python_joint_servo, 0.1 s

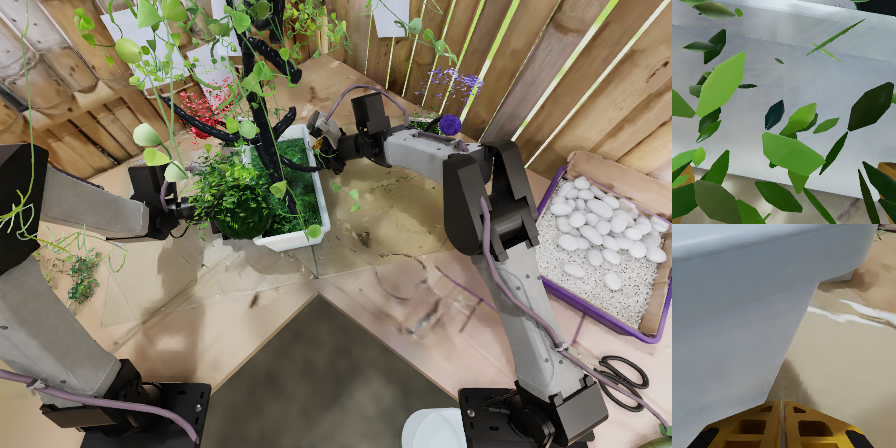R joints 25 154 121 -9 -46 -31, 530 65 44, 17 88 -45, 98 -20 -2, 0. L joints 6 119 46 30 69 33, 387 193 53, 35 -90 -25, -91 -39 14, 94. Camera 54 -6 566, 48 1 -88, 1 -100 -1
right.servo_j([0.429, 2.680, 2.112, -0.149, -0.805, -0.544])
right.gripper.move(0.000)
left.servo_j([0.096, 2.080, 0.799, 0.529, 1.209, 0.569])
left.gripper.move(0.094)

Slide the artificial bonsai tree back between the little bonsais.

right.servo_j([0.450, 2.681, 2.146, -0.161, -0.863, -0.548])
left.servo_j([0.083, 2.078, 0.788, 0.519, 1.217, 0.562])
